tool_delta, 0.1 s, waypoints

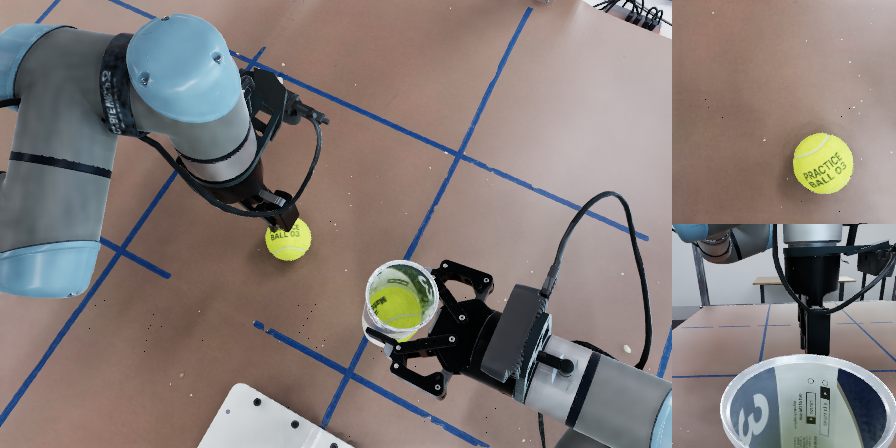R 56 587 119, -82 34 45, 48 0 88, 75. L -118 630 248, 0 100 1, 88 0 -47, 87. Camera 771, 0 94 34, 100 0 0

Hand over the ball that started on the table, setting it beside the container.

R496495493501500500460 L499536538500500500500
